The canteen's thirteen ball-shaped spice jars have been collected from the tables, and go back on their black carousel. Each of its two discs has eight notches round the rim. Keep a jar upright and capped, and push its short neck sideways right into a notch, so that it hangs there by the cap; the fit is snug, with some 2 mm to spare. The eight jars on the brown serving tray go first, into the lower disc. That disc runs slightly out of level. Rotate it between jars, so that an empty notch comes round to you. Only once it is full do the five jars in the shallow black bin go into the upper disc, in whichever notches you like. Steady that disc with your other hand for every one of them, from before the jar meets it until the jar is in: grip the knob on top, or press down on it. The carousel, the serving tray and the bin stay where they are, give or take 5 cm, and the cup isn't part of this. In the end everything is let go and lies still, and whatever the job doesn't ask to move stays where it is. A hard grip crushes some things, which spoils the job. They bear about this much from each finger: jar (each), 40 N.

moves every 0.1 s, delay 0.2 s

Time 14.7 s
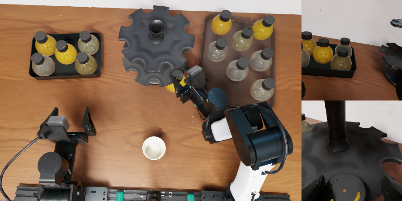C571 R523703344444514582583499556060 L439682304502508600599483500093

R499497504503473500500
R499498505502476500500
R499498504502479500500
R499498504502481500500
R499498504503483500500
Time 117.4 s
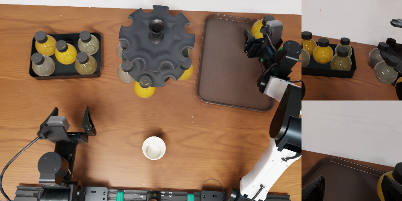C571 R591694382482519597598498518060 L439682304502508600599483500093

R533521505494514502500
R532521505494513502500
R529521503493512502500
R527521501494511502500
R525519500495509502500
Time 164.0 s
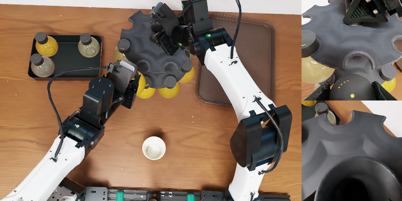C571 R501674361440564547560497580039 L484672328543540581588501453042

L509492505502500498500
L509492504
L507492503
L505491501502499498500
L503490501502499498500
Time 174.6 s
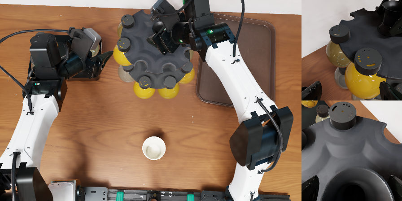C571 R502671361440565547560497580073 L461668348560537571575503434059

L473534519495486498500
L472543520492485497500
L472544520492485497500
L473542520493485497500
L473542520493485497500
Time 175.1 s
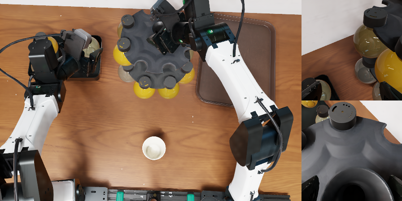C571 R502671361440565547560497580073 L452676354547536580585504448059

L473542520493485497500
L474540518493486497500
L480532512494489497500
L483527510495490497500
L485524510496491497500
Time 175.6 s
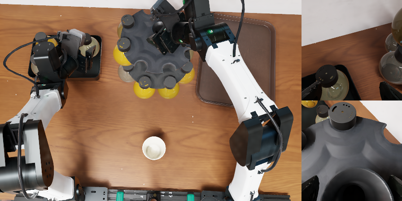C571 R502671361440565547560497580073 L443688362534538586593503462059

L485526509495492497500
L486525508495493497500
L488519508496494497500
L490516507497495497500
L491514508498495498500
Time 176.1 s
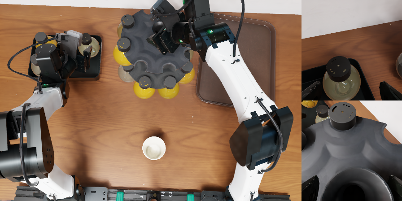C571 R502671361440565547560497580073 L438695365526540588596502471059

L491512508498495498500
L491513508497495497500
L492511508498496497500
L493508508499497497500
L495504507499498498500
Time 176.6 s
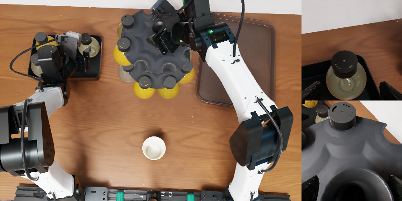C571 R502671361440565547560497580073 L436699366523541588597502474059

L496503506499498498500
L496502506
L497503506
L497502505
L498501504
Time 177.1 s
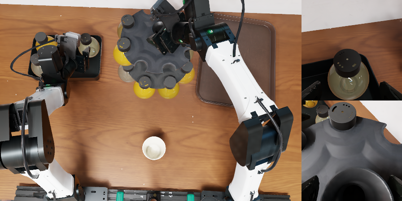C571 R502671361440565547560497580073 L435700367522541588597501476059

L499500502
hold
hold
hold
hold
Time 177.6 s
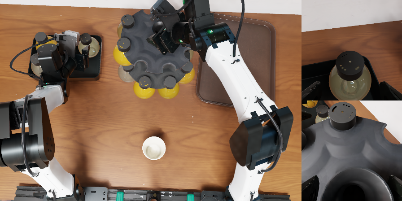C571 R502671361440565547560497580073 L435700368521541589597500477059

hold
R502504499500500500495 L501502504
R503507498500500500495 L501504508
R503510496499500500490 L502505511
R504508495500500500490 L504505512
R503501497501500501490 L506506514
R503501497500500500490 L506506516
R502501499499500500490 L506504512
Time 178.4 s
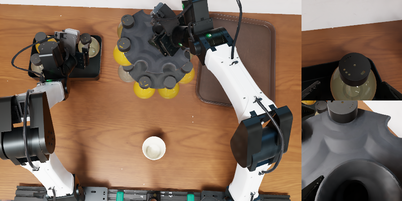C571 R502674360440565547560497580058 L434703372520542588598499478059

R502501499499500500490 L508502511501500500500
R502501499499500500490 L509500510
R502501499499500500490 L508501511
R501501499499500500490 L507500508
R500501498499499500490 L507500507
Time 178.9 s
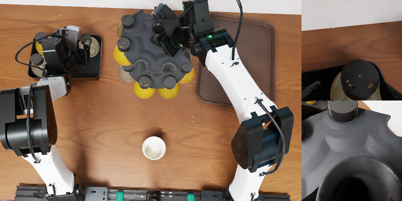C571 R502674360441565547560496580040 L434705376519543588598499479059

R500501498499499500495 L508500508
R500500498499499500495 L508501509
R500500498499500500495 L508502508
R500500499500499501505 L507500505
L507498503
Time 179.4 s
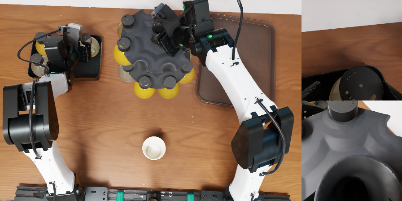C571 R502674360441565548560496580038 L434706379519543588598499479059

L507497503
L507498502
L507498502
L507498502
L506499501
L503499501
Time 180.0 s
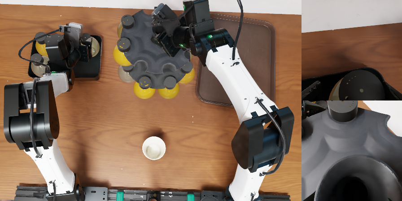C571 R502674360440565547559496580038 L435706380519542589598499479059

hold
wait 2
R500501501 L500500500500500500495
R499502501 L500500500500500500495
R500503501 L500499500500500499490
R500503501 L500499500500500500490
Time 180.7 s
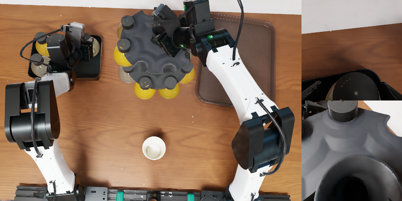C571 R502674360440565547559496581038 L436706380520542589598499479056

R499503501 L500500500500500500490
R499502501 L500500500500500500490
R500502501 L500500500500500500490
R500502501 L500500500500500500490
R500502501 L500500500500500500495
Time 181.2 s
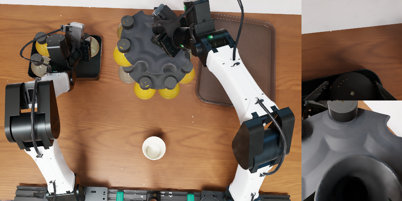C571 R502674360439564547559496581038 L436706380520542589598499479042

R500502501 L500500500500500500495
R500502501 L500492500500500500495
R500502501 L500483501500501500505
R500502501 L500468501
R500502501 L500453501502502500500
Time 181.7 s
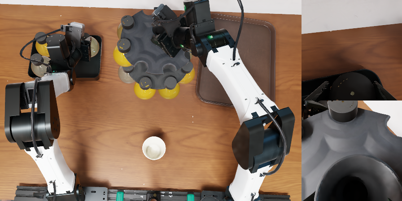C571 R502674360439564547559496581038 L436706381520542588598499479041

R500502501 L499445501505503501500
R500502501 L501434500507504501500
R500502501 L504434495506505501500
R500502501 L505436492506506501500
R500502501 L507438485507506501500
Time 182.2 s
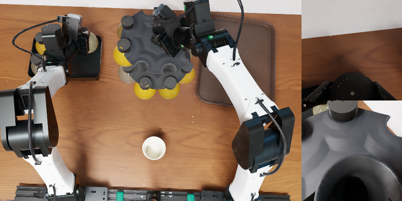C571 R502674360439564547559496581038 L437696381521546586597497478041

R500502501 L509442477507507501500
R500502501 L510447473506507501500
L512457466505506501500
R500502501 L513469460503506501500
L515479456501506501500
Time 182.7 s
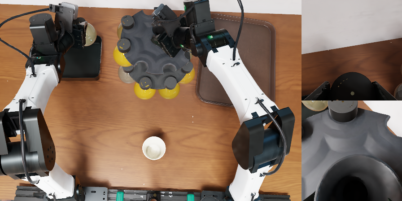C571 R502674360439564547559496581038 L439678376525542587596498474041

L517483455500506501500
L519484455501506501500
L521485456501507501500
L525490456501507501500
L527494456501507501500
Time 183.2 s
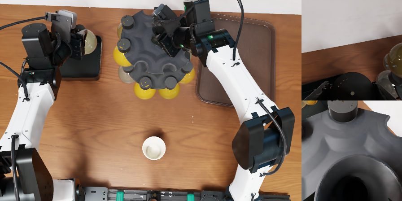C571 R502674360440564547559497581038 L443667360528540587595498470041

L527498458500506501500
L527503459500505501500
L527506461500503501500
L526510462499502501500
L525511464499501500500
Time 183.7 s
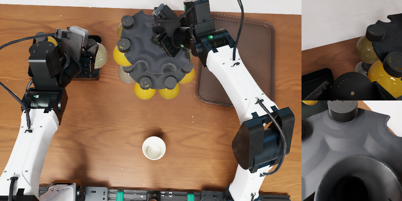C571 R502674360440564547559497581038 L453664347535539585593499462041

L524512464499501500500
L523513466
L526513472499500500500
L528515478498500500500
L527516483
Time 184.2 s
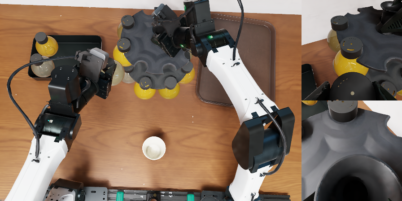C571 R502674360440564547559497581038 L468665332541537583590500455041

L514511489499498500500
L509510497499497501500
L509510502
L512511504499498501500
L509508504
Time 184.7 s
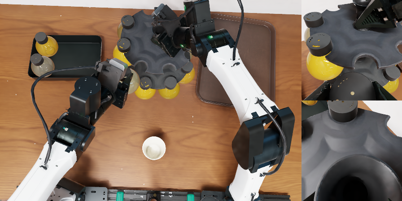C571 R502674360440564547559497581038 L479668327544538582588500453041

L506504504
L505501503500499500500
L505499503
L506496504
L507494504
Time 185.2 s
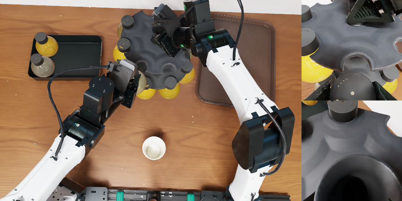C571 R502674360440564547559497581038 L483672328543540581588501453041

L506494504
L503494503
L500493502
L499493501
L499492501
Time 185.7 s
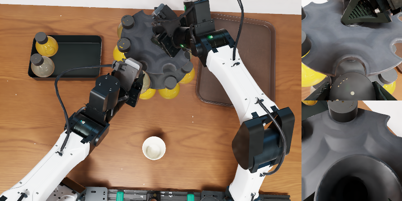C571 R502674360440564547559497580038 L486673329543541580588501453041

L499493501
L500492501
L500494501
L500495500
L499497499
L499497499
